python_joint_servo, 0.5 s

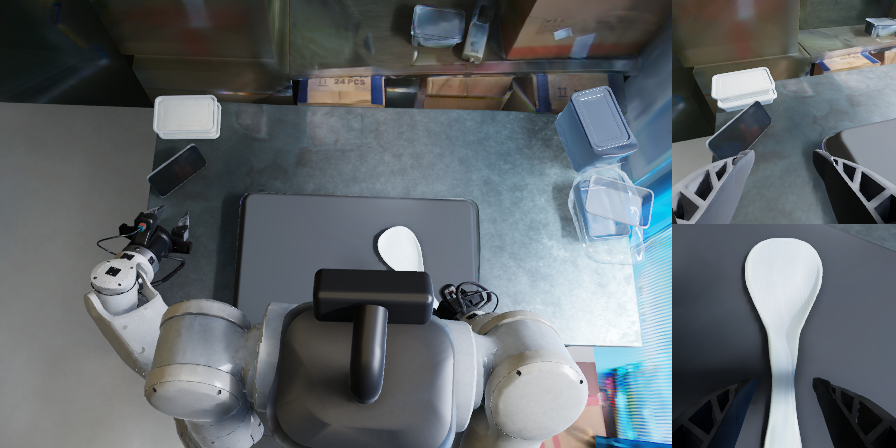R joints -137 -97 105 -115 -34 14 46, 181 -185 87, 49 30 -82, 53 -85 0, 48. L joints 111 -89 -134 -104 15 17 -60, 327 385 188, 79 -20 -58, -24 -97 0, 48. Camera -45 41 1361, 30 0 -96, 3 -100 1
right.servo_j([-2.399, -1.699, 1.831, -2.014, -0.594, 0.248, 0.802])
right.gripper.move(0.048)
left.servo_j([1.933, -1.556, -2.347, -1.814, 0.262, 0.295, -1.048])
left.gripper.move(0.048)

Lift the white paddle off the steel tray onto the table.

right.servo_j([-2.359, -1.705, 1.816, -1.954, -0.605, 0.241, 0.771])
